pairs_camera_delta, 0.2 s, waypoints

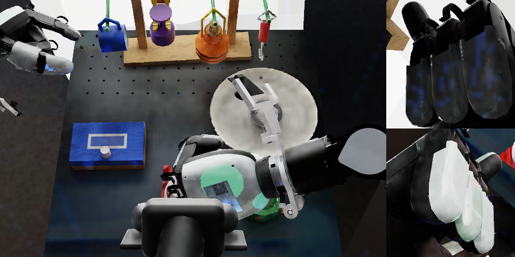R 21 56 722, -17 1 99, 94 -30 16, 34, tips 21 98 77, 26 42 84, 22 75 6, 41 72 -3, 58 70 -12. L -219 -136 904, 100 -4 -2, -1 -71 70, 66, tips 25 -117 80, 28 -28 89, 13 -78 8, 31 -76 -3, 47 -74 -13. Camera 859, -1 -48 -87

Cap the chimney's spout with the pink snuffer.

R: position x=+0 y=+0 z=+0 grip=+7 thumb thumb_x=+0 thumb_y=-1 thumb_z=+0 index index_x=+0 index_y=+1 index_z=+0 middle middle_x=+0 middle_y=+0 middle_z=+0 | L: position x=-7 y=+1 z=-6 rotation rx=+0.4 ry=-0.2 rz=-0.3 grip=+6 thumb thumb_x=+0 thumb_y=+0 thumb_z=+0 index index_x=+0 index_y=-1 index_z=+0 middle middle_x=+0 middle_y=+0 middle_z=+0 little little_x=+0 little_y=+0 little_z=+0
